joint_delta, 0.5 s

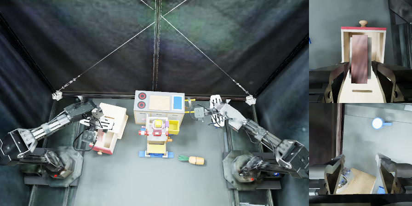R joints -48 -18 34 -18 59 -47, 269 -306 182, 38 -3 -92, -92 -14 -37, 56. L joints 40 -15 27 -6 83 141, 148 259 180, -16 2 -99, 19 98 -2, 37. Camera -214 14 1245, 44 -1 -90, 2 -100 2

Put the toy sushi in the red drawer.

R388501546609455571501 L502514537501460513463
